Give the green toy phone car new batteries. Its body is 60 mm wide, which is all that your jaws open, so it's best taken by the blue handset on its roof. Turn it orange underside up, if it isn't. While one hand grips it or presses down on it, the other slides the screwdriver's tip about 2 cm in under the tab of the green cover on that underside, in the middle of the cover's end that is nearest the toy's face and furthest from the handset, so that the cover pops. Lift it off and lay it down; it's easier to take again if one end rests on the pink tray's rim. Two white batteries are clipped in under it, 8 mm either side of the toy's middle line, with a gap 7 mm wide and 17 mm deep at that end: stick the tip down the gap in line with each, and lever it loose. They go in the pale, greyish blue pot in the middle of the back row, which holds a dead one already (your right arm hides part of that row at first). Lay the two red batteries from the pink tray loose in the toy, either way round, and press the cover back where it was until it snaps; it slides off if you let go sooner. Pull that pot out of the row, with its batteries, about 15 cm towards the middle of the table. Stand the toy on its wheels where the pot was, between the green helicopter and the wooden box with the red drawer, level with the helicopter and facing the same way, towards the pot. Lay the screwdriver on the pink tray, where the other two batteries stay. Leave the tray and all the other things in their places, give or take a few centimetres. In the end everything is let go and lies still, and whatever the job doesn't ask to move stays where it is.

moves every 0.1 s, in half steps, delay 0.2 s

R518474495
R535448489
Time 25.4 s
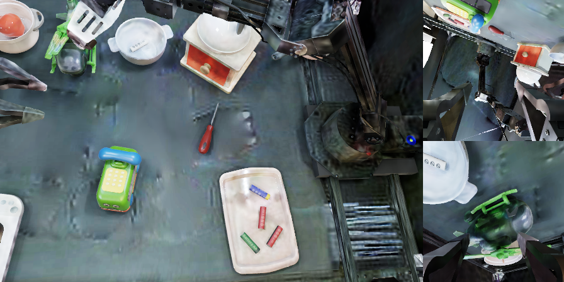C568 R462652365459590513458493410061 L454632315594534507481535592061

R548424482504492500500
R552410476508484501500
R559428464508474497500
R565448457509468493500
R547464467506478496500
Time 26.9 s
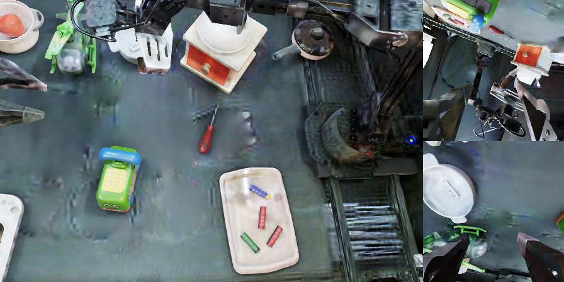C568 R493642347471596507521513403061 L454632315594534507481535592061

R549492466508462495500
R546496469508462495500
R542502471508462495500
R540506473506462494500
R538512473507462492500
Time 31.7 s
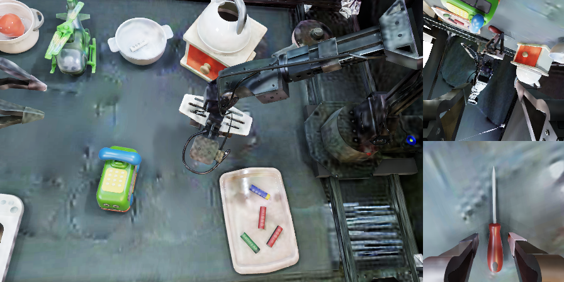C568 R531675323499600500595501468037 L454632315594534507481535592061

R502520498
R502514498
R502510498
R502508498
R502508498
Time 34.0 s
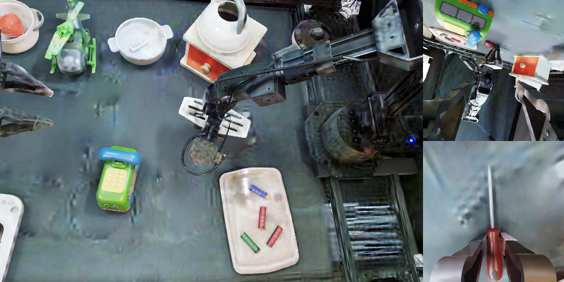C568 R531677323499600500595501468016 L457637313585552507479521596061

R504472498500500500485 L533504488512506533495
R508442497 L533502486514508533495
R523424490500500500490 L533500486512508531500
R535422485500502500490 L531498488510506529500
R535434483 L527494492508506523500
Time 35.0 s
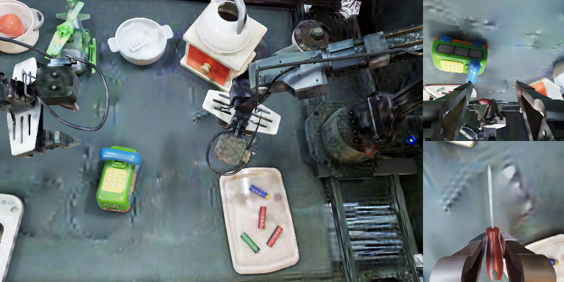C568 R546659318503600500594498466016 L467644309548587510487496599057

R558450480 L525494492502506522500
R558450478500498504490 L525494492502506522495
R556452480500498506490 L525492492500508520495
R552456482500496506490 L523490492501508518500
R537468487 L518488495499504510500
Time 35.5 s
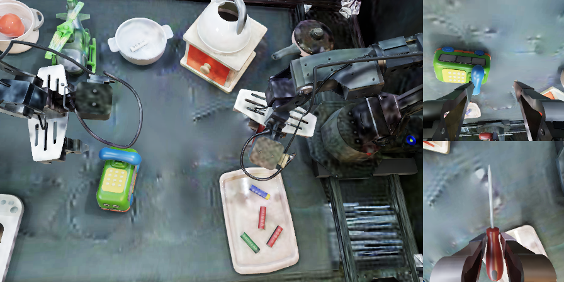C568 R558649314501600500594499467016 L470646307532594509493493599052

R519484493 L523490494499506516500
R506494498 L529492492496510524500
L524490496497506518500
L522488498495506516500
L522488500495506516500
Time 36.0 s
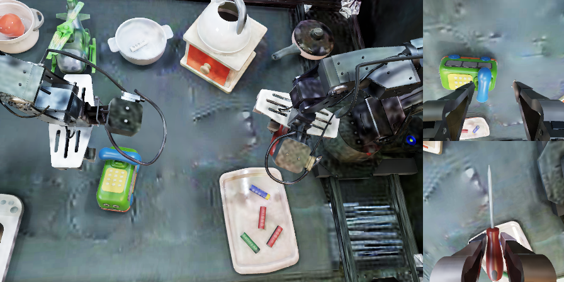C568 R562645313500600500595500468016 L474648304513599506501494600052

L522488500495506516500
L518484503495504508500
L518482503495504508500
L520484502493506510500
L520486500491506511500
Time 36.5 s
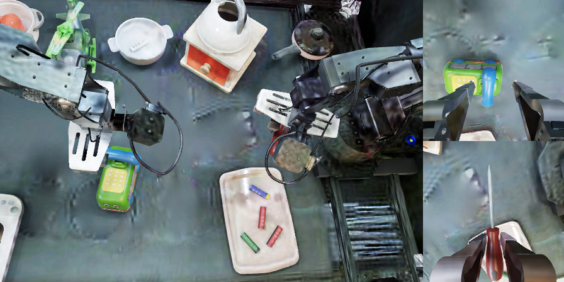C568 R562645313500600500595500468016 L477650303501600502507498600052

L520484502491506509500
L516482503496504504500
L512478505
L508476505
L508476505498498494500
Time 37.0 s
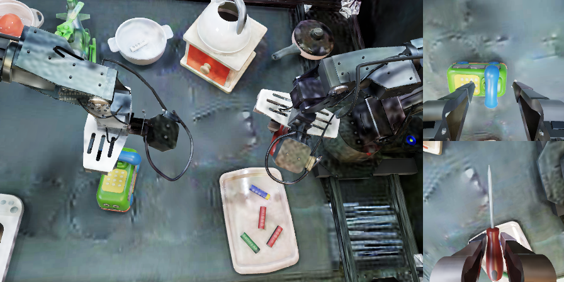C568 R562645313500600500595500468016 L479651302491600498511503599052

L508476505498498494500
L508476507500500494500
L508480507500500494500
L506482504
L504484502
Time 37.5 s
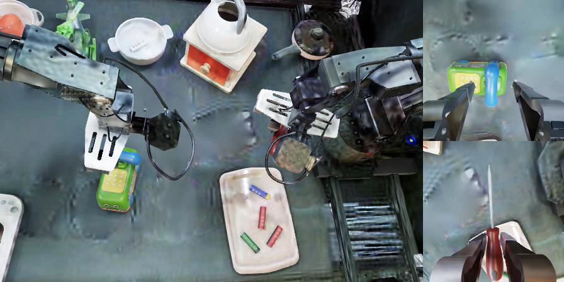C568 R562645313500600500595500468016 L479650302492600498511503599052

L500490502
L500496500
hold
hold
hold
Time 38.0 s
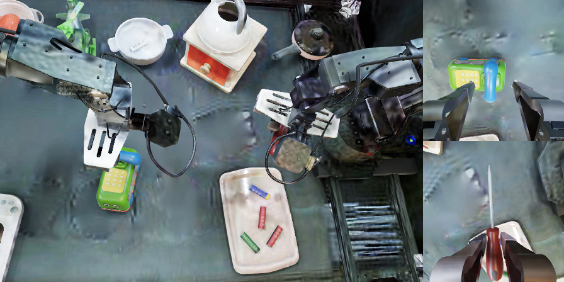C568 R562645313500600500595500468016 L480648302493600497510503599052

L515510491
L527520484
L527524484
L517530485
L513530485
L509534485
L503536486
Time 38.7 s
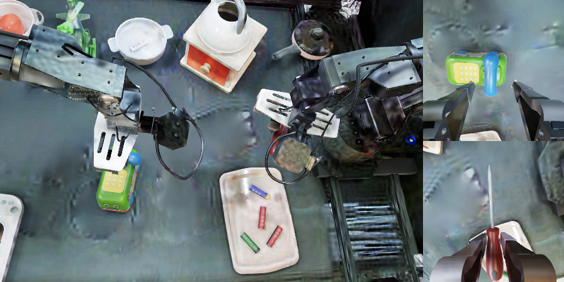C568 R562645313500600500595500468016 L484650301495600497510503599052

L499536490
L495530492
L493532491500502506500
L493534491500502506500
L491538491500502506500
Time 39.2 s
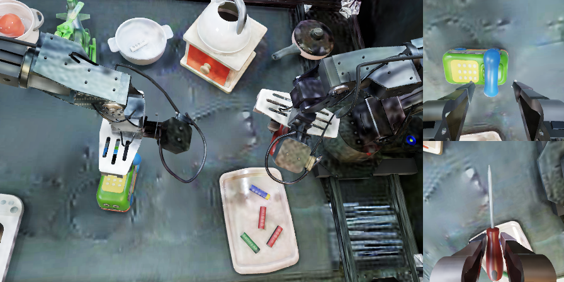C568 R562645313500600500595501468016 L485653301496600497510503599052

L489538491500502506500
L491532491502502506500
L491526491502502506500
L491522491500502506500
L491522491500502506478
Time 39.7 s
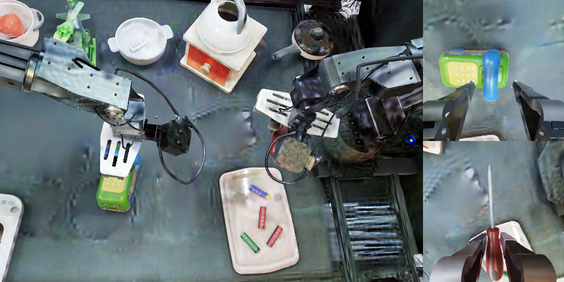C568 R562645313500600500595501468016 L485656301496600497511503599052

L490522493500500506478
L490520493500502506488
L492516493
L494510494
L498506498
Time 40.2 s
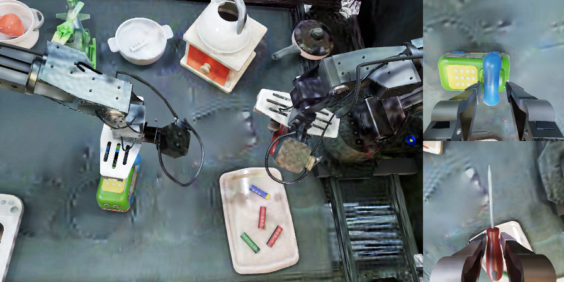C568 R562645313500600500595501468016 L485658300494600497511503599031

hold
L500500500500500500470
L500500500500500500470
L500500500500500500479
L500500500500500500480
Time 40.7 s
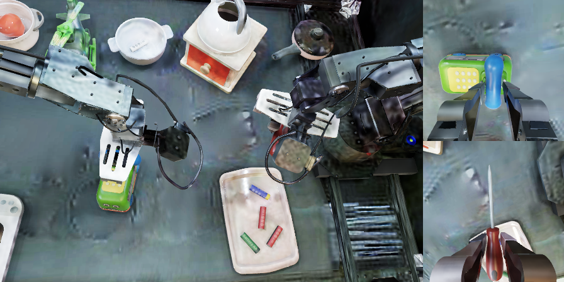C568 R562645313500600500595501468016 L484659300494600497511503599022

L500500500500500500480
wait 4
L500494500
L500488500
L500474500
L500458500
L510450501501498492490
L516446503499498482490
L520454503500498468490
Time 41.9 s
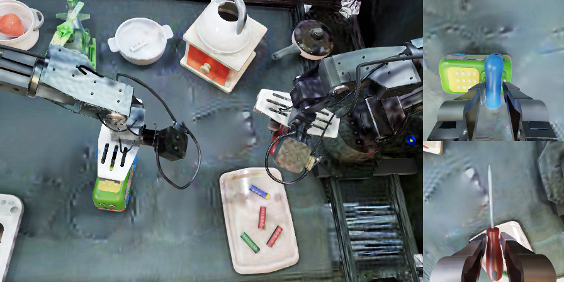C568 R562645313499600500595501468016 L483657300491600498511503599022

L516466503499498458490
L512480505500496452490
L510484503500496452490
L512486503498498452490
L512486501498498452490
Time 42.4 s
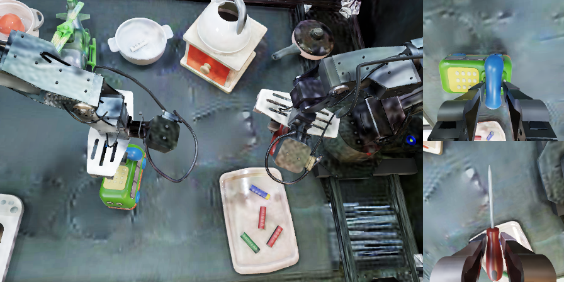C568 R562645313499600500595501468016 L485654300517598497511501599022

L512488503498498452490
L512488505498498452490
L512490503498500452490
L512492503498500452490
L514492505498498452490
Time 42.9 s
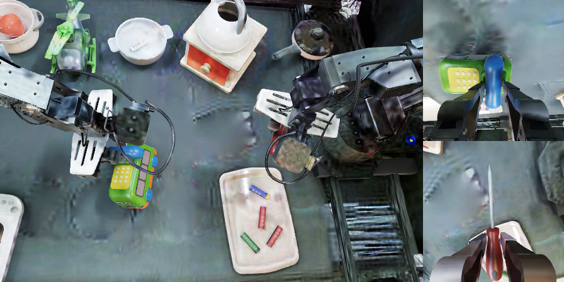C568 R562645313499600500595501468016 L487655301549587496510499600022

L514494507498498452490
L514494507496498452490
L514494507496498452490
L514496507496500452490
L509506511495498456490
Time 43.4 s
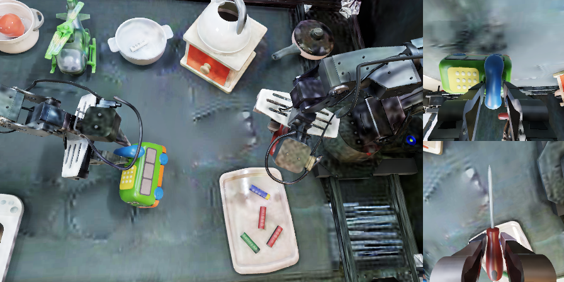C568 R562645313499600500595501468016 L489655301578562494509498600022

L507510511495498456490
L507510511493498455490
L505508510493498455490
L505508512493498457490
L503516510493498465490
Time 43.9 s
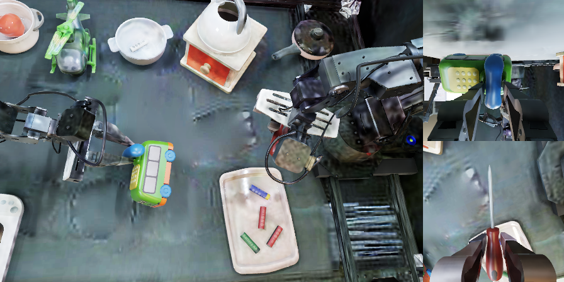C568 R562645313499600500595501468016 L491658302594533492509499600022

L505526512494498473490
L501532510495498486490
L501528510496498494490
L506518506
L506514506
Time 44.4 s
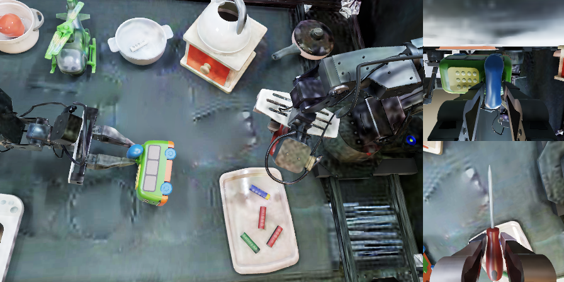C568 R562645313499600500595501468016 L491664303598520492508500600022

L505512508
L503508508
L504506506
L504508506
L504508506
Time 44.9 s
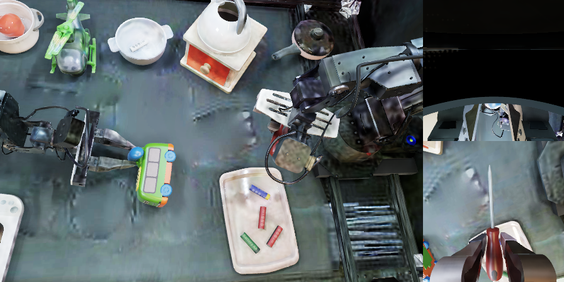C568 R562645313499600500595501468016 L491667303598520492508500600022

L502506506
L502506506
L500508506500498500528
L500506506500498500528
L500504506500498502522
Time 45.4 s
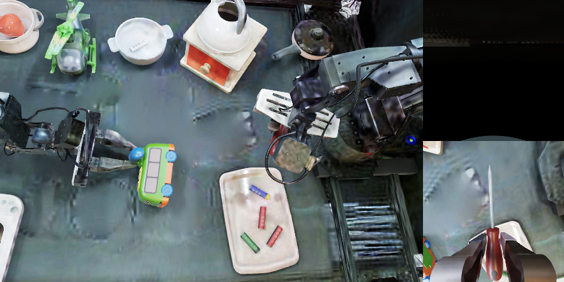C568 R562645313499600500595501468016 L492667303598518492508500600026

L502498506
hold
hold
hold
hold
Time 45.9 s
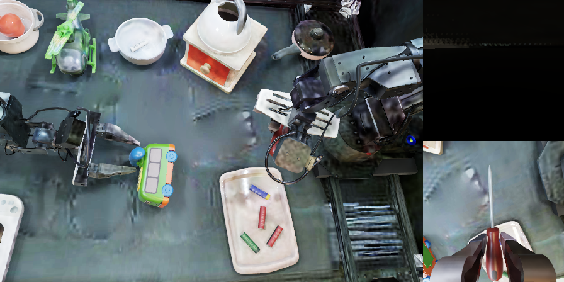C568 R562645313499600500595501468016 L492668303598519493507500600048

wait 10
L474480502
L448464504
L452464502501500512500
L470476504502498524500
L482488501501498536500
L486492499501498542500
L488496499501498546500
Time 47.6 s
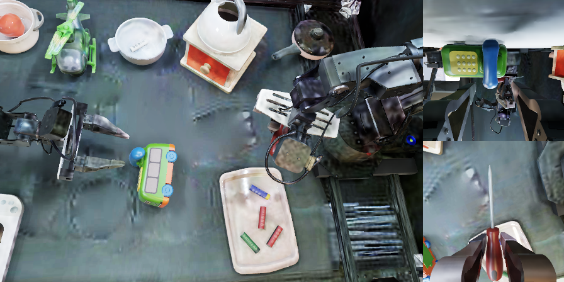C568 R562645313499600500595501468016 L486660305596528494506500600048

L492492495501500544500
L498488494501498544500
L501486492501498544500
L503486490499498544500
L505486492499500542500
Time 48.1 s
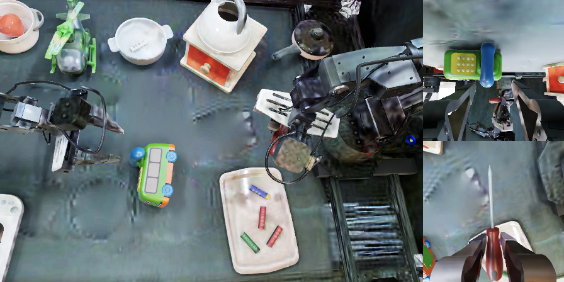C568 R562645313499600500595501468016 L484657306581559497503501600048

L504488494499498542500
L505488492499498542500
L507488492501498544500
L509490493501498544500
L506496494501498544500
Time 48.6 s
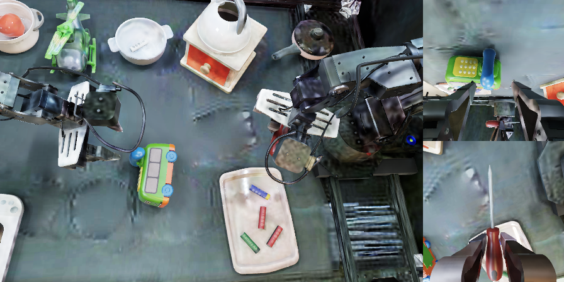C568 R562645313499600500595501468016 L484654306558581498499503600048

L506500494499498544500
L508500495499498544500
L508500497499496544500
L510498499501496544500
L510498501501496546500
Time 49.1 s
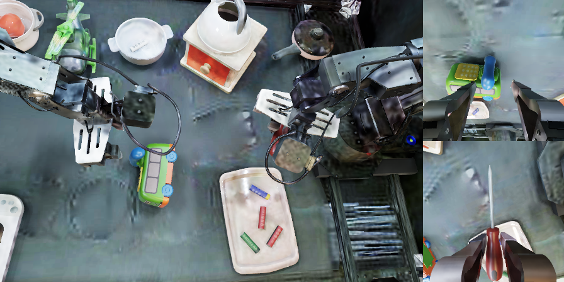C568 R562645313499600500595501468016 L485652305529596499497502600048

L510498501499496544500
L510500503499496544500
L512500505499494544500
L512500507501494544500
L512498505501494544500
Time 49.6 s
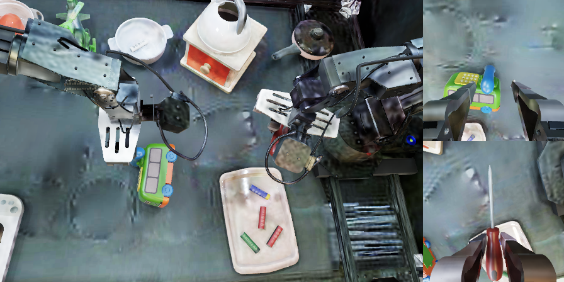C568 R562645313499600500595501468016 L487651306492600499494501600048

L510498505501494544500
L510496505499496544500
L510496505499496544500
L512494507499496542500
L510494507501496544500
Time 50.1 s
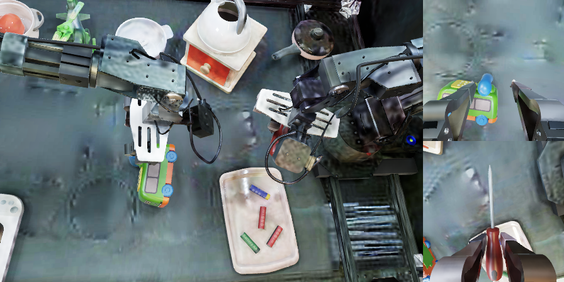C568 R562645313499600500595501468016 L489650307463593498492499600048

L506496504502496528500
L500496502501498514500
L500494498
hold
hold
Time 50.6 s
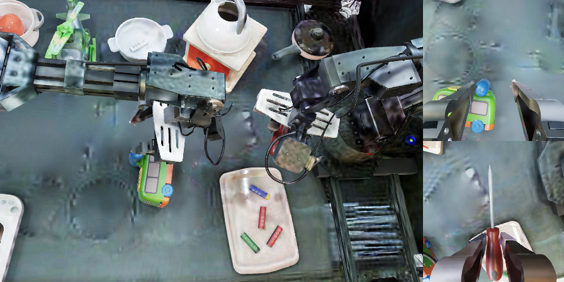C568 R562645313499600500595501468016 L490650307447585498491497600048

hold
hold
hold
hold
hold
